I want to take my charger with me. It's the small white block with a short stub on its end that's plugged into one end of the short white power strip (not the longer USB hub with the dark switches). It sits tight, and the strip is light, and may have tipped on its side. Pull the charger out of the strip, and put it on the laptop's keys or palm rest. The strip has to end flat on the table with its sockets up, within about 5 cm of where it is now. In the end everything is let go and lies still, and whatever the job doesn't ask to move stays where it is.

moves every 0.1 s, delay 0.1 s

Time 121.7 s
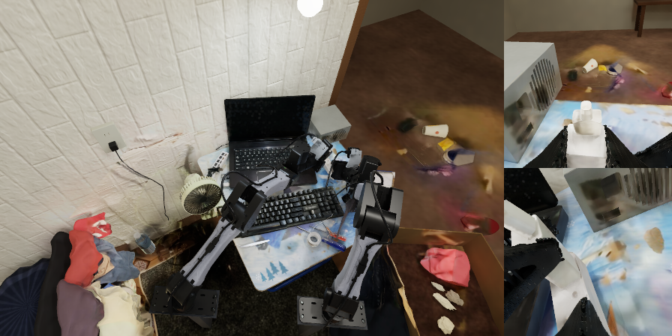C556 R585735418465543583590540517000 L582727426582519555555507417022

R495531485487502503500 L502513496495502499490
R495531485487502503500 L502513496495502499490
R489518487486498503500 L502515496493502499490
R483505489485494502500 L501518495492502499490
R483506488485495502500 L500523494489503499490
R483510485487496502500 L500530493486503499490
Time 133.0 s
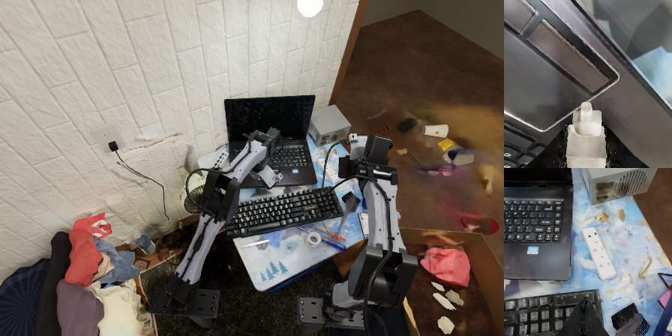C556 R580693386493572569600502507000 L505742405483597516436501424022

R496500486496499498500 L483516475486501508490
R497500486496499498500 L483516475486500508490
R497501486496499498500 L483516475486500508490
R497501487496500499500 L483516475486500508490
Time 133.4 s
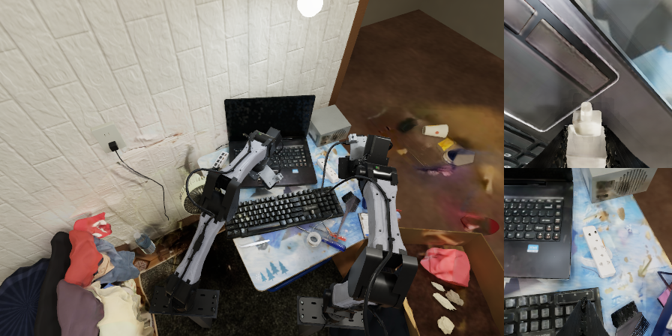C556 R580693386494573568600502508000 L505742405483597516435501424022

R497501487496500499500 L483516475486500508490
R497501487496500499500 L483516475486500508490
R497501487496500499500 L484516475486500508490
R497501487496500499500 L484516475486500508490
R497501487495500499500 L483516475486500508490
R497502488496500499500 L483516475487500508490
R498502491496500499500 L483516475487500508490
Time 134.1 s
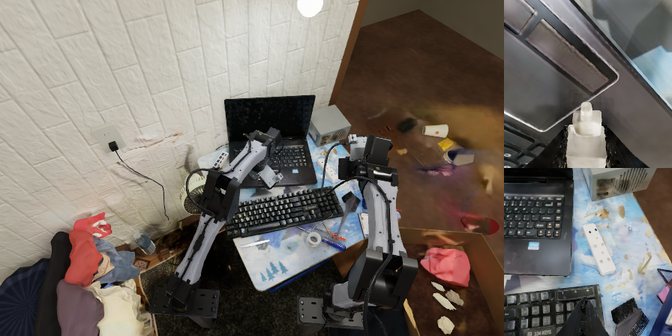C556 R579693384494573568600502507000 L505742405483597516435501424022

R499502494 L483516475486500508490
R499502495 L483516475486500508490
R499501495 L483516475487500508490
R499501496 L483516475487500508490
